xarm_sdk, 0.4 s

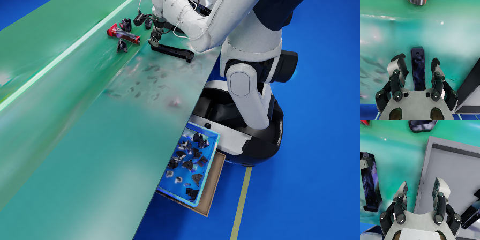R 413 -186 97, 46 10 -88, 21 -98 0, 67. L 434 22 47, 25 0 -97, 7 -100 1, 61. Camera -1 728 643, 15 -44 -88, -91 -40 4
right.set_servo_cartesian([413.5, -185.8, 96.9, 179.7, -28.0, 12.5])
right.set_gripper_position(475)
left.set_servo_cartesian([433.9, 21.9, 47.4, 179.2, -14.4, 4.2])
left.set_gripper_position(435)

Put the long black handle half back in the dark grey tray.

right.set_servo_cartesian([415.6, -156.0, 93.9, 180.0, -27.3, 11.4])
right.set_gripper_position(481)
left.set_servo_cartesian([430.1, 55.2, 75.8, 179.6, -16.4, 1.9])
left.set_gripper_position(482)
